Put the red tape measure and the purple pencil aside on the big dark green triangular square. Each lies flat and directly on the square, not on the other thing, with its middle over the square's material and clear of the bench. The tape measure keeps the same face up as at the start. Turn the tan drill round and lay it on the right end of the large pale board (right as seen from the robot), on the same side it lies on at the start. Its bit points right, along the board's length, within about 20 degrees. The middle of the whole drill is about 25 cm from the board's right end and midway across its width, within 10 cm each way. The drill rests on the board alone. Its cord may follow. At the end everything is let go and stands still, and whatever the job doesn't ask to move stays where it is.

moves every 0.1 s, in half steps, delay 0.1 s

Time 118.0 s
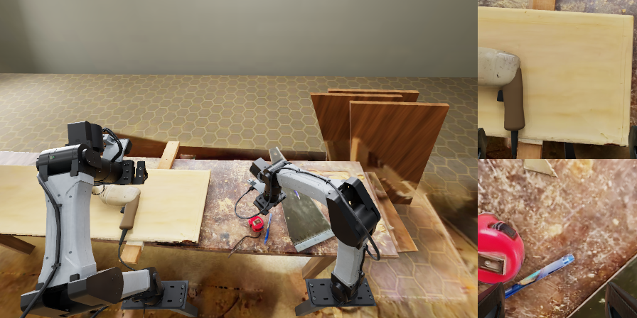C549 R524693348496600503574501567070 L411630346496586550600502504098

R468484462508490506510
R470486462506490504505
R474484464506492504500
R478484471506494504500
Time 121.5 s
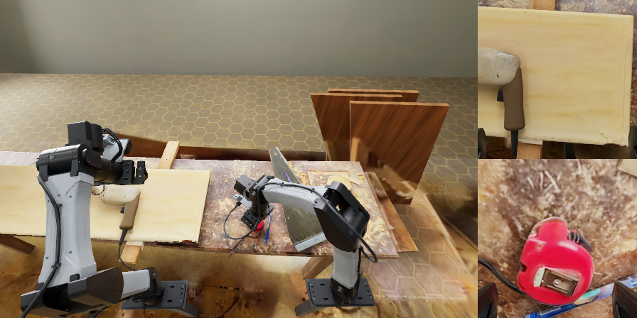C549 R513700338497600502567501574080 L411630346496586550600502504098

R504538496492500492500
R504538496492500492500
R504538496492500492500
R504538496492500494500
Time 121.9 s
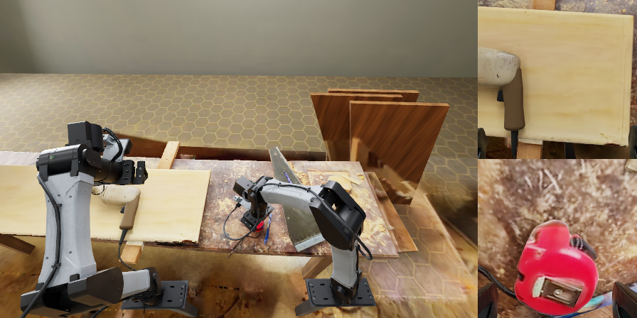C549 R513703338499600501567500574080 L411630346496586550600502504098

R504534498492500494500
R504528496492500494500
R504526496492500494500
R504524496494500494500
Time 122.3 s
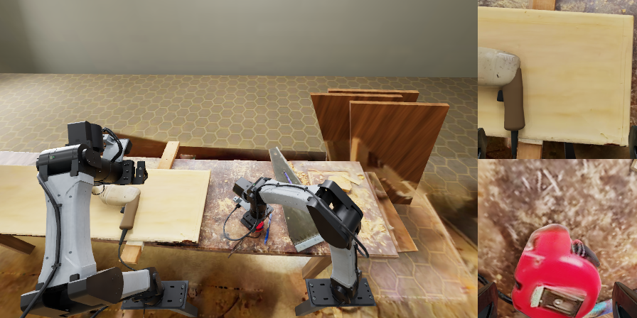C549 R513704338499600500567500574080 L411630346496586550600502504098

R504522496494500496500
R504522496494500496500
R504522496494500496500
R504522496494500496500
R504522496494500496500
R504520496494500496500
R502514498
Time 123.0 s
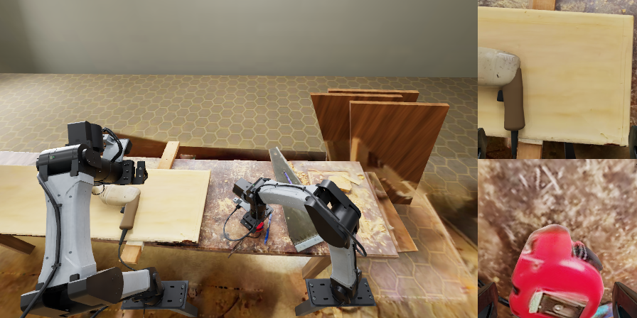C549 R513706338501600499567500574080 L411630346496586550600502504098

R500506500
hold
hold
R500502500498500500495
R500500502500500500495
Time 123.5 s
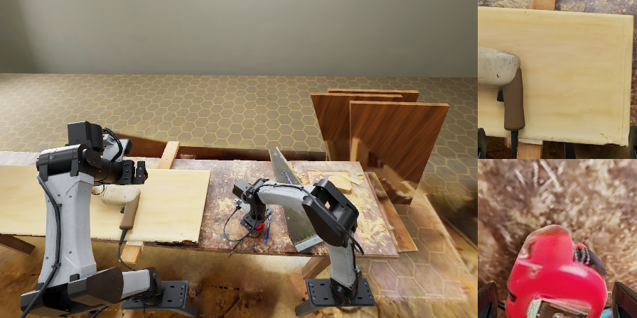C549 R514707338502600498567500574079 L411630346496586550600502504098

R498500502500500500490
R498498502500500500490
R498498502500500500490
R498498502500500500490
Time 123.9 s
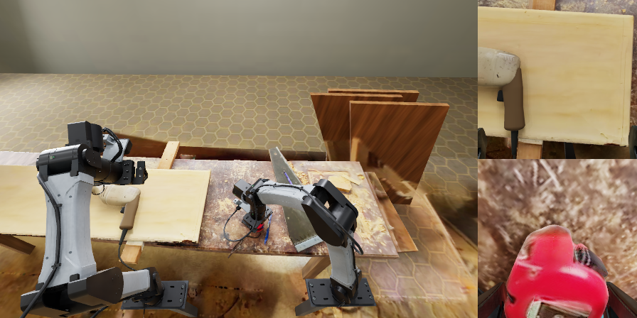C549 R514708338502600498567500574066 L411630346496586550600502504098

R498498502500500500490
R498498502500500500490
R498498502500500500490
R498498502500500502495
